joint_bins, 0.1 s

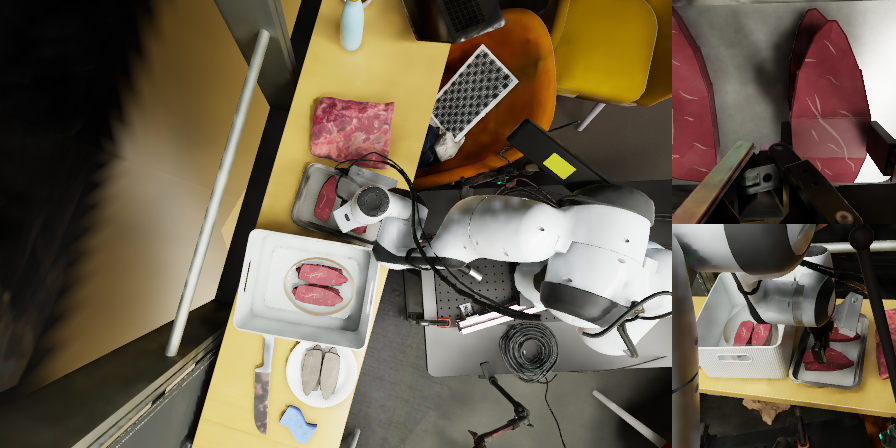R joints -28 31 6 -122 -5 155 -90, 528 -212 50, 1 0 -100, -94 33 -1, 56. Camera 603 -141 1175, 0 -3 -100, -100 2 0

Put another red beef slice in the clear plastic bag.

131 117 125 127 131 118 147 99
